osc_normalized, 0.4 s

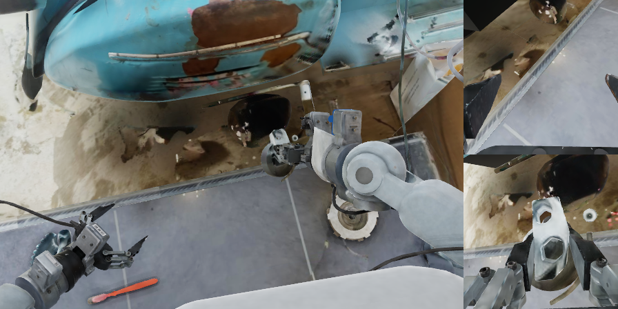R 433 -131 164, 47 32 -83, 1 -94 -35, 33. L 334 200 143, 54 -64 -55, -78 -63 -3, 94. Camera 100 29 1191, 31 -5 -95, -15 -99 0

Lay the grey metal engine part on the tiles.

[-0.088, 0.280, -0.033, -0.001, -0.055, 0.282, 1.00, 0.016, -0.284, 0.058, -0.047, -0.107, 0.061, -0.95]
